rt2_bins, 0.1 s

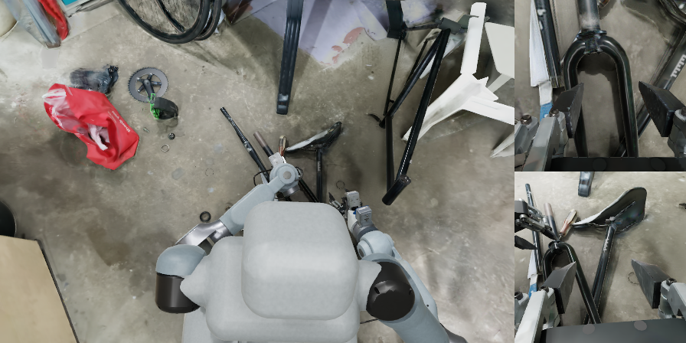R 333 -235 251, 74 21 -64, 27 -96 0, 59. L 425 -72 125, 30 -15 -94, 44 -86 27, 56. Camera -19 53 1531, 31 1 -95, 3 -100 0

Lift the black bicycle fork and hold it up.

0 128 128 128 128 128 128 109 128 125 126 126 129 131 117
